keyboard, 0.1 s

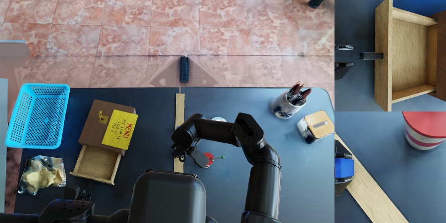R 70 1231 326, -7 100 3, -67 -3 -74, 25. L -352 1219 126, 15 79 60, 97 0 -24, 19. Camera 1257, 1 92 40, 100 -1 0

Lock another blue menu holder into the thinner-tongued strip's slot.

R> q4 x25
